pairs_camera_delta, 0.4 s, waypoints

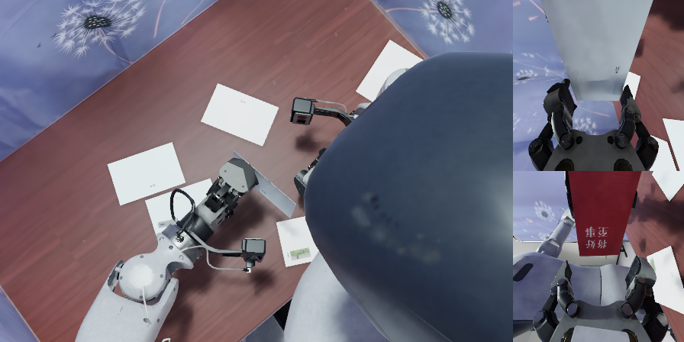R 80 31 905, -74 66 -13, 0 18 98, 103. L -17 10 916, 67 -69 28, -4 34 94, 84. Camera 1064, 0 -18 -98

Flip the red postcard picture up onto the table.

R: position x=+0 y=+0 z=+0 rotation rx=+0.0 ry=-0.1 rz=+0.3 grip=-1 | L: position x=+3 y=-4 z=-6 rotation rx=+9.3 ry=+3.2 rz=+5.2 grip=-7
